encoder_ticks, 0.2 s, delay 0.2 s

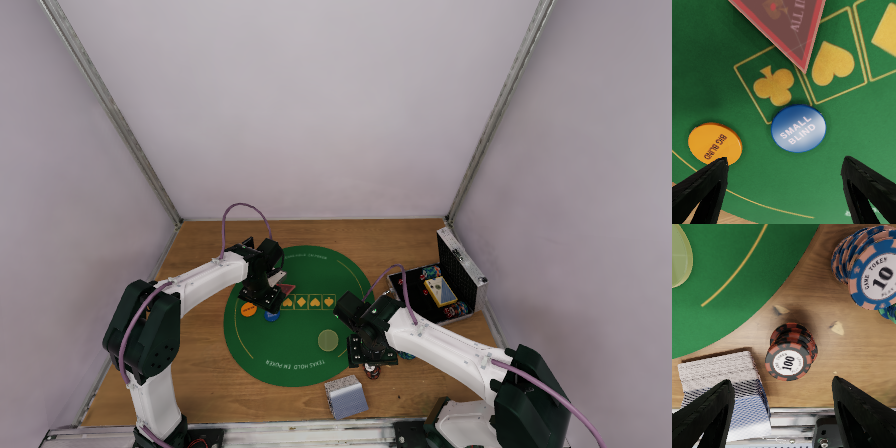R joints 46 80 54 -65 2 43, 159 -152 88, 2 -2 -100, 3 -100 2, 62. L joints -27 112 83 -60 -1 -1, 328 142 57, 2 0 -100, -44 -90 0, 72. Camera -64 -50 817, 69 -3 -72, -3 -100 1
2566,2955,2667,1313,2070,2541,62,1745,3320,2989,1366,2040,2039,72

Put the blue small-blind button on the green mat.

2575,2945,2659,1308,2050,2549,61,1741,3327,2994,1352,2042,2048,71
